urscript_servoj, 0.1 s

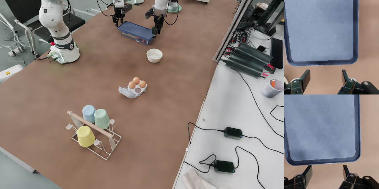R joints 37 12 34 -139 -11 148 83, 142 -61 74, -1 -1 -100, -6 -100 1, 65. L joints -23 63 -48 -65 45 110 115, 490 -56 84, 0 0 -100, 4 100 0, 65. Camera 884 -1138 848, -24 54 -81, 89 46 4
servoj([0.6468, 0.2088, 0.5852, -2.4237, -0.1842, 2.5770, 1.4530]) # right
rq_move(66) # right
servoj([-0.3969, 1.0952, -0.8302, -1.1381, 0.7861, 1.9283, 1.9985]) # left
rq_move(65) # left

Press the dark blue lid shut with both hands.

servoj([0.6430, 0.1791, 0.6011, -2.4044, -0.1626, 2.5494, 1.4269]) # right
servoj([-0.4054, 1.0992, -0.8338, -1.1163, 0.7812, 1.9149, 1.9952]) # left
rq_move(66) # left
